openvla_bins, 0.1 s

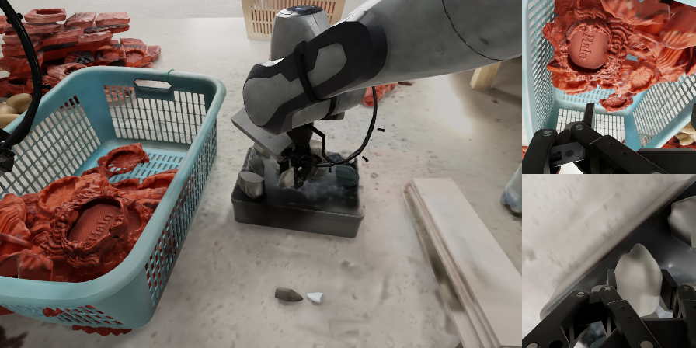R 64 7 770, 2 73 68, -61 -53 59, 44. L -348 -8 434, -3 35 94, -100 5 -5, 88. Camera 672, 0 -75 -66

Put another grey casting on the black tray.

127 129 132 128 128 128 10 128 128 128 128 128 128 255
